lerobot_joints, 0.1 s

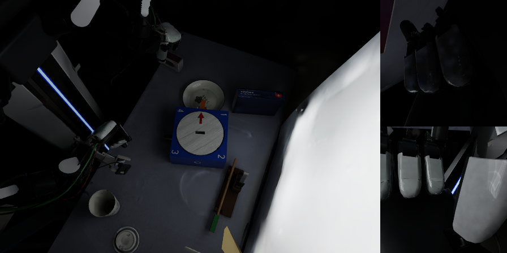R joints -25 -37 29 -113 44 -21, 236 -82 142, 3 -9 -100, 40 -91 9, 35, tips 43 104 72, 47 43 77, 26 77 10, 41 75 -2, 54 74 -18. L joints 72 -42 22 -126 -90 75, 145 403 70, 40 -7 -91, 15 99 -1, 62, tips 37 -114 78, 38 -26 82, 23 -72 14, 36 -75 1, 53 -72 -12. Camera 560 -223 948, -18 37 -91, 90 44 0
{"right_j1.pos": -25.3, "right_j2.pos": -36.8, "right_j3.pos": 29.4, "right_j4.pos": -113.3, "right_j5.pos": 44.1, "right_j6.pos": -20.7, "right_grip.pos": 37, "right_thumb_x.pos": 43.1, "right_thumb_y.pos": 103.6, "right_thumb_z.pos": 71.6, "right_index_x.pos": 47.5, "right_index_y.pos": 42.7, "right_index_z.pos": 77.2, "right_middle_x.pos": 25.5, "right_middle_y.pos": 77.5, "right_middle_z.pos": 10.5, "right_ring_x.pos": 41.0, "right_ring_y.pos": 74.8, "right_ring_z.pos": -2.4, "right_little_x.pos": 54.0, "right_little_y.pos": 73.6, "right_little_z.pos": -18.2, "left_j1.pos": 72.0, "left_j2.pos": -41.9, "left_j3.pos": 22.2, "left_j4.pos": -125.6, "left_j5.pos": -89.6, "left_j6.pos": 75.5, "left_grip.pos": 66, "left_thumb_x.pos": 36.7, "left_thumb_y.pos": -113.6, "left_thumb_z.pos": 77.9, "left_index_x.pos": 38.4, "left_index_y.pos": -25.7, "left_index_z.pos": 81.6, "left_middle_x.pos": 23.4, "left_middle_y.pos": -72.4, "left_middle_z.pos": 14.5, "left_ring_x.pos": 36.4, "left_ring_y.pos": -74.7, "left_ring_z.pos": 0.7, "left_little_x.pos": 52.5, "left_little_y.pos": -72.3, "left_little_z.pos": -11.8}

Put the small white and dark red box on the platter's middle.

{"right_j1.pos": -25.3, "right_j2.pos": -36.8, "right_j3.pos": 29.4, "right_j4.pos": -113.3, "right_j5.pos": 44.1, "right_j6.pos": -20.7, "right_grip.pos": 43, "right_thumb_x.pos": 43.2, "right_thumb_y.pos": 103.2, "right_thumb_z.pos": 71.6, "right_index_x.pos": 47.5, "right_index_y.pos": 43.5, "right_index_z.pos": 77.0, "right_middle_x.pos": 25.6, "right_middle_y.pos": 77.5, "right_middle_z.pos": 10.5, "right_ring_x.pos": 41.0, "right_ring_y.pos": 74.8, "right_ring_z.pos": -2.4, "right_little_x.pos": 54.0, "right_little_y.pos": 73.5, "right_little_z.pos": -18.2, "left_j1.pos": 73.0, "left_j2.pos": -44.4, "left_j3.pos": 23.8, "left_j4.pos": -124.9, "left_j5.pos": -89.9, "left_j6.pos": 74.3, "left_grip.pos": 73, "left_thumb_x.pos": 36.8, "left_thumb_y.pos": -113.0, "left_thumb_z.pos": 77.8, "left_index_x.pos": 38.5, "left_index_y.pos": -26.4, "left_index_z.pos": 81.5, "left_middle_x.pos": 23.4, "left_middle_y.pos": -72.4, "left_middle_z.pos": 14.5, "left_ring_x.pos": 36.4, "left_ring_y.pos": -74.7, "left_ring_z.pos": 0.7, "left_little_x.pos": 52.6, "left_little_y.pos": -72.3, "left_little_z.pos": -11.8}
